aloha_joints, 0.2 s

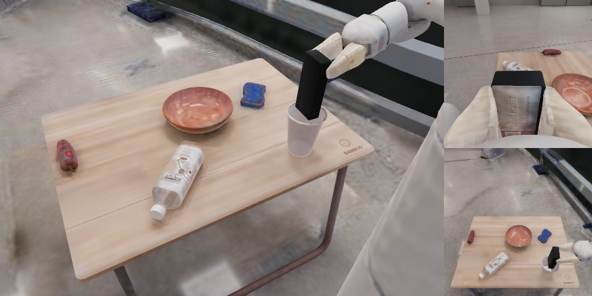R joints -59 72 81 62 3 85 -87, 438 -202 252, 9 94 -34, 100 -9 0, 64. Camera -61 335 633, 65 -37 -67, -49 -87 0
[-1.028, 1.248, 1.410, 1.081, 0.055, 1.488, -1.517, 0.42]

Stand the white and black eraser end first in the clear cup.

[-1.012, 1.283, 1.368, 1.085, 0.053, 1.464, -1.565, 0.30]
